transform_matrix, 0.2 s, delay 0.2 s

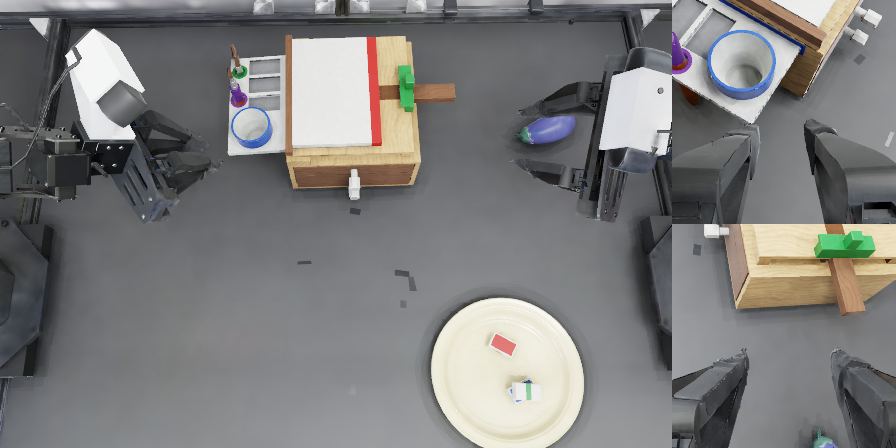R 138 -186 170, 37 69 -62, 92 -20 33, 45. L 139 156 137, 33 -69 -65, -84 -52 12, 25. Camera -116 8 679, 30 1 -95, -1 -100 -1
right matrix: -0.108 0.923 0.369 0.138 0.692 -0.197 0.694 -0.186 0.713 0.331 -0.618 0.170; gripper: 0.045
left matrix: 0.422 -0.844 0.332 0.139 -0.504 -0.523 -0.688 0.156 0.754 0.123 -0.645 0.137; gripper: 0.025

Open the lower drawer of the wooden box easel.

right matrix: -0.027 0.977 0.212 0.096 0.865 -0.084 0.495 -0.211 0.501 0.197 -0.843 0.171; gripper: 0.050
left matrix: 0.548 -0.680 0.486 0.111 -0.513 -0.733 -0.447 0.123 0.661 -0.004 -0.751 0.137; gripper: 0.030
